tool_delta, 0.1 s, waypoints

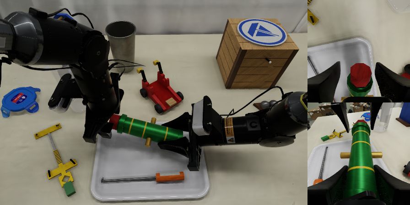R 36 435 250, -90 40 14, 17 4 98, 42. L -95 412 273, 5 100 6, 19 -6 98, 57. Camera 484, 1 78 63, 100 -2 0

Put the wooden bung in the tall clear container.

R500500499500500499458 L499501502499499501443
